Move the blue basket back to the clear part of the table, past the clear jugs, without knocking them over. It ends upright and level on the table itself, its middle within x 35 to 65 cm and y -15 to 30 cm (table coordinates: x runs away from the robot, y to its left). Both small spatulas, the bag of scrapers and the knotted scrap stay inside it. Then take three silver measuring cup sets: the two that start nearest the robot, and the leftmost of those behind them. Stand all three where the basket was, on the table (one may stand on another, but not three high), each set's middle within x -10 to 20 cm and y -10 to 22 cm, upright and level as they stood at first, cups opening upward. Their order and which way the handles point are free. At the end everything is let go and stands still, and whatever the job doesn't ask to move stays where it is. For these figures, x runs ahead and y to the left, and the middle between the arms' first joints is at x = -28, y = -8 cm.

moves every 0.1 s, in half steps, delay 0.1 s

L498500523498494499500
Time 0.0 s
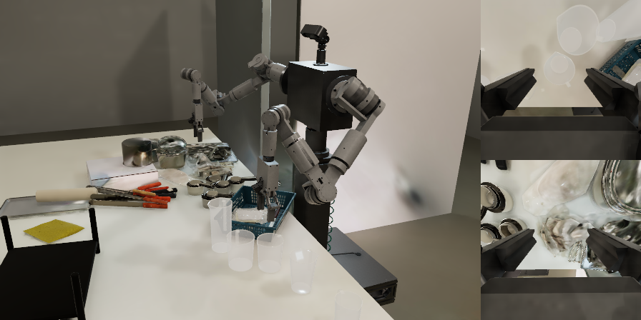C520 R439675803500600500467500594076e465640847 L521674579497600502466497594075e566644567

R504502500 L495502547496488499500
R504502500 L492502580497484497500e461500537
L488502602495478496500e448496547
L485502616493476495495
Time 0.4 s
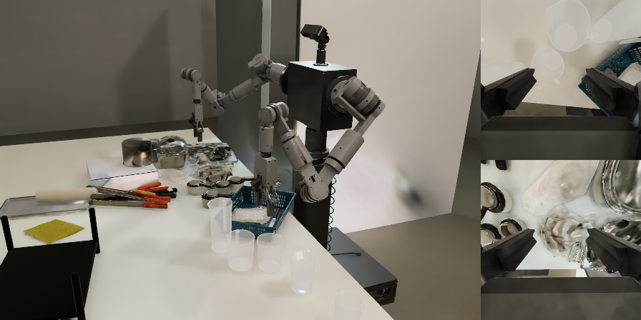C520 R439675803500600500467500594076e465640847 L519674594499600498452501588075e559644576

L480502627493476495495
L475504631493474495493e433494595
L471508630493472495500e441482583
L467510624494474493500
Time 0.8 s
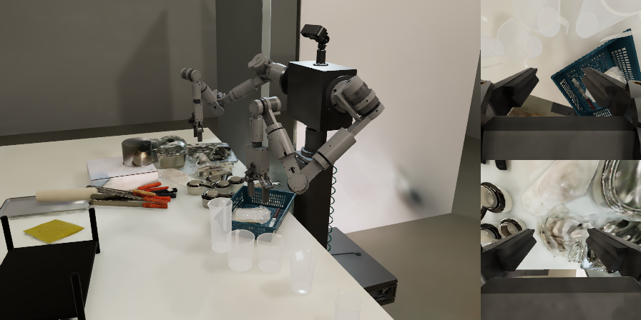C520 R439675803500600500467500594076e465640847 L514675620505600493435508575067e546643595

L463510627494474493500
L458512625493472495494
L456514624493472495494e452456576
L453516621493472495492e450444567
